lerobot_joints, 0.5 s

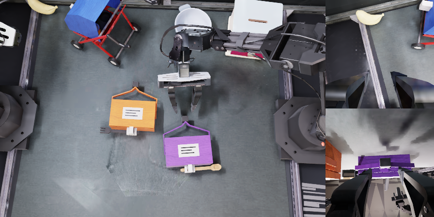R joints -27 31 7 39 84 43, 42 -87 53, -72 -6 -69, 9 -100 0, 41. L joints 74 -48 56 3 53 -1, 207 412 162, 46 -11 -88, -25 -97 -1, 33. Camera -196 -25 939, 26 0 -97, 4 -100 1
{"right_j1.pos": -26.7, "right_j2.pos": 30.6, "right_j3.pos": 6.7, "right_j4.pos": 38.7, "right_j5.pos": 84.1, "right_j6.pos": 43.3, "right_grip.pos": 65, "left_j1.pos": 73.8, "left_j2.pos": -47.8, "left_j3.pos": 55.6, "left_j4.pos": 3.4, "left_j5.pos": 53.3, "left_j6.pos": -1.2, "left_grip.pos": 53}

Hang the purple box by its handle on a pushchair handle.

{"right_j1.pos": -24.5, "right_j2.pos": 30.9, "right_j3.pos": 10.3, "right_j4.pos": 40.1, "right_j5.pos": 80.1, "right_j6.pos": 42.5, "right_grip.pos": 66, "left_j1.pos": 73.8, "left_j2.pos": -47.8, "left_j3.pos": 55.6, "left_j4.pos": 3.4, "left_j5.pos": 53.3, "left_j6.pos": -1.2, "left_grip.pos": 54}
